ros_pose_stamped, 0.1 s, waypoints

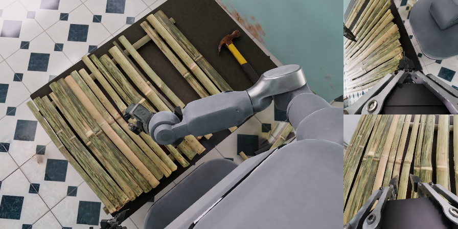R 429 4 69, 48 18 -86, 31 -95 -2, 36. L 182 225 69, 22 -58 -78, -81 34 -47, 2. Camera 140 43 1157, 19 -15 -97, -62 -78 0
right_pose: {position: {x: 0.4294, y: 0.0035, z: 0.0691}, orientation: {x: -0.952, y: -0.148, z: -0.263, w: 0.052}}
right_gripper: {position: 0.0355}
left_pose: {position: {x: 0.1818, y: 0.2251, z: 0.0690}, orientation: {x: 0.477, y: -0.815, z: 0.324, w: 0.057}}
left_gripper: {position: 0.0018}

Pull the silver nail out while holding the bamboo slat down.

right_pose: {position: {x: 0.4152, y: 0.0002, z: 0.0701}, orientation: {x: -0.935, y: -0.226, z: -0.263, w: 0.076}}
right_gripper: {position: 0.0353}
left_pose: {position: {x: 0.1867, y: 0.2058, z: 0.0707}, orientation: {x: 0.407, y: -0.848, z: 0.338, w: 0.035}}
left_gripper: {position: 0.0000}
